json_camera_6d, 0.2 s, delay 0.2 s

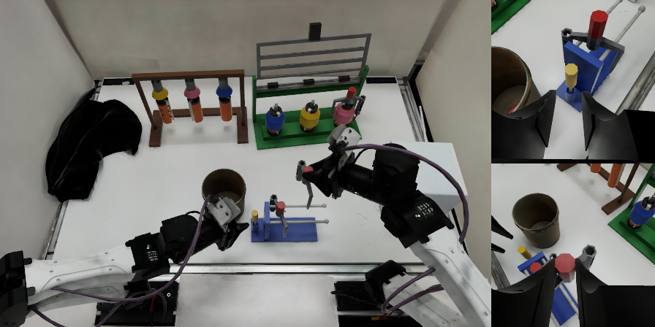R 143 16 780, -78 -35 52, 58 -70 41, 20. L -12 138 861, 78 -37 50, 60 68 -43, 32. Camera 954, -2 -52 -85
{"right": {"position": [0.143, 0.016, 0.780], "rotation": [-0.225, -0.621, -0.751, 0.584, -0.703, 0.407], "gripper": 0.020}, "left": {"position": [-0.012, 0.138, 0.861], "rotation": [0.176, -0.631, -0.756, 0.596, 0.680, -0.428], "gripper": 0.032}}

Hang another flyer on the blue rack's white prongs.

{"right": {"position": [0.134, 0.044, 0.770], "rotation": [-0.229, -0.597, -0.769, 0.466, -0.761, 0.452], "gripper": 0.007}, "left": {"position": [-0.012, 0.138, 0.861], "rotation": [0.178, -0.631, -0.755, 0.596, 0.680, -0.427], "gripper": 0.032}}
